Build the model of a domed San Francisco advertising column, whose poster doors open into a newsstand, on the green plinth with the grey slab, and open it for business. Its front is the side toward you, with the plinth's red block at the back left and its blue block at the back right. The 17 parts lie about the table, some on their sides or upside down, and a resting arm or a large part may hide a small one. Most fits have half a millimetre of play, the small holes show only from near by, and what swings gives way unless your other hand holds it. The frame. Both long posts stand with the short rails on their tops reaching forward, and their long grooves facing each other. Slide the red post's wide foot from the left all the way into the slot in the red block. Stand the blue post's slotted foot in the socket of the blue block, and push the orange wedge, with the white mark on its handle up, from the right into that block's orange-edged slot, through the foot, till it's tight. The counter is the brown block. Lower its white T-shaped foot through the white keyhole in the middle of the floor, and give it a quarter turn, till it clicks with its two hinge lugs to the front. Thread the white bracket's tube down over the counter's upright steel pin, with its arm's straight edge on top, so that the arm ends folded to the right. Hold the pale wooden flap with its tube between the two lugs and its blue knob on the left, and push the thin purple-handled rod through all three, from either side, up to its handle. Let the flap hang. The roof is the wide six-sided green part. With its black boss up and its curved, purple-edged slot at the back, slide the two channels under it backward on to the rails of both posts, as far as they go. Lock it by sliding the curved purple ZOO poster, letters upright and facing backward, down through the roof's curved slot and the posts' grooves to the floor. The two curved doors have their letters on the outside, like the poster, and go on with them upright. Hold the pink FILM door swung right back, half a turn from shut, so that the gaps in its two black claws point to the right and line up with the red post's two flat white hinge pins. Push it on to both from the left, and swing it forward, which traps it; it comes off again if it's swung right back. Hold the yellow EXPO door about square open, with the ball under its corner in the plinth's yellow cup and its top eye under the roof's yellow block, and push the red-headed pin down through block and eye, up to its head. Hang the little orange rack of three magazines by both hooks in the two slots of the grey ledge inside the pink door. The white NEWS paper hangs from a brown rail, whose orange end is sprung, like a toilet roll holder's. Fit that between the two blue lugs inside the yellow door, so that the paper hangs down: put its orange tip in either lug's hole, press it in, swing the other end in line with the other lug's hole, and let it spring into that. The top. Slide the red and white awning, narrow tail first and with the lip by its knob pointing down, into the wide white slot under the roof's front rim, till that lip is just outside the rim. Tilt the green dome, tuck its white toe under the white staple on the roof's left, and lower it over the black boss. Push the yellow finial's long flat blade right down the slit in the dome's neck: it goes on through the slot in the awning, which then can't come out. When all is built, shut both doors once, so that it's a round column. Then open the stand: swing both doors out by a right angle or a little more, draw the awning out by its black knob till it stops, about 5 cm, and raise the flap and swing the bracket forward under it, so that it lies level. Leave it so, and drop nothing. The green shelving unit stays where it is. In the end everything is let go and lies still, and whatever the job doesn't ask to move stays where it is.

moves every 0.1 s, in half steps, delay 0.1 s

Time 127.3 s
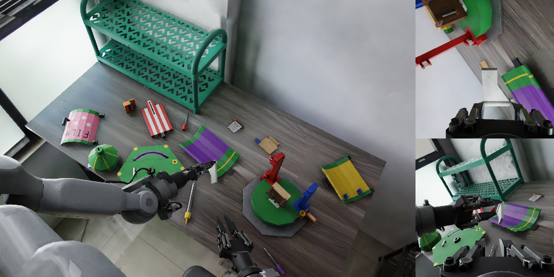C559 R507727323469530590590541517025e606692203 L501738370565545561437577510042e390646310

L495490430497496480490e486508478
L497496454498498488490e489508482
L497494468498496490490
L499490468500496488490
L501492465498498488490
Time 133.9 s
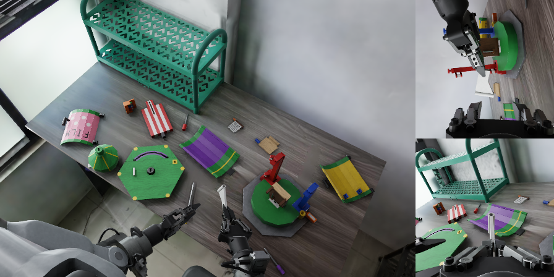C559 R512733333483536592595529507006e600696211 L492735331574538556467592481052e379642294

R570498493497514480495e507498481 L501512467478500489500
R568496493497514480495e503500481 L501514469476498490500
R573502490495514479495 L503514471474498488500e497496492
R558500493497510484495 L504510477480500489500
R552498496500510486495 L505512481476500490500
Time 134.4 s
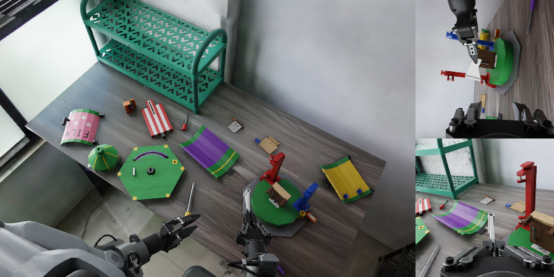C559 R528734331500541591599512495006e602695209 L493738324578541548477589461052e379641294

R556500493497512482495 L507516481469498487500
R554498493497510484495 L512516486467498485500
R550496496498510486495 L513518490467498483500
R550500508498508488495 L514514498469498483500
R544502519499504494495e505496493 L514516502467498485500
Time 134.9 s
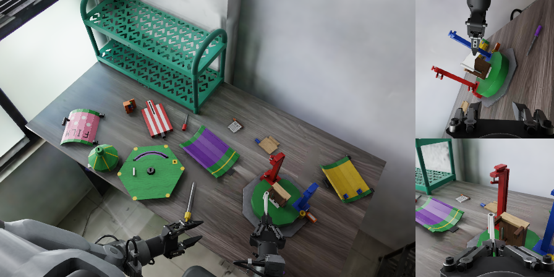C559 R539735330512542590599500487006e603694208 L496741320583542538489577438052e379642293

R531502515e503498491 L519514505467498485500
R517502505 L520512509469498483500
L523514515469498483500
L524516521467498485500
L528514526469498483500
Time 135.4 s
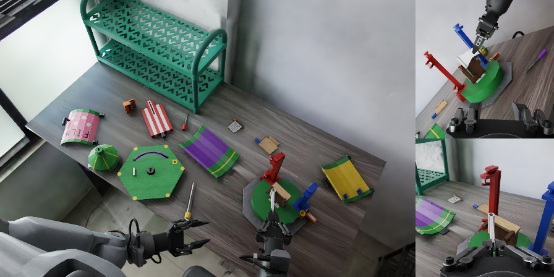C559 R543735333514542590599498485006e603694207 L502745321589539525501551414052e380649291

L531516531469496483500e508554476
L535520541467496485500
L540516548469498483500
L539514551473498484500
L531518544476496490500
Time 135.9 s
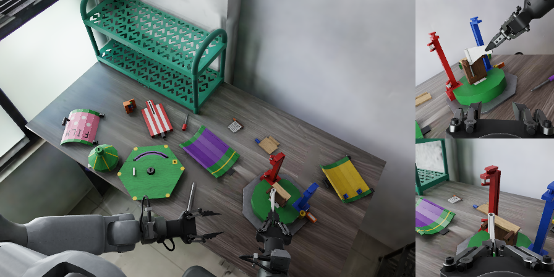C559 R544735333514542590599498485006e603694207 L512749329594530515509522403052e383662287

L526514536480498491500
L516510522491500495500
L511508518493498497500
L512508514489500496500
L513508516489500496500
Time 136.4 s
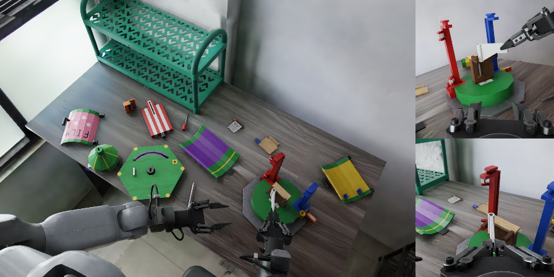C559 R544735333514542589599498485006e603694207 L517751335595527513510511401052e388671287

L509508517491498497500
L510508513493498497500e513522494
L510506511493500497500
L508506513493498497500
L506504515493498497500
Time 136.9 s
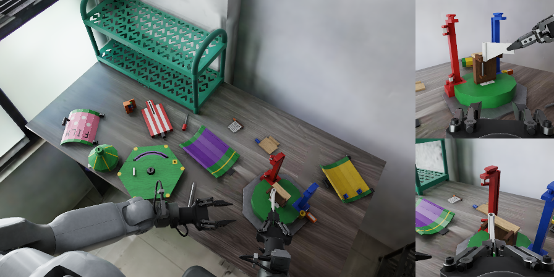C559 R544735333514542590599498485006e603694207 L520752338596524512511503401052e391676287

L503504508
L501504506
hold
hold
hold
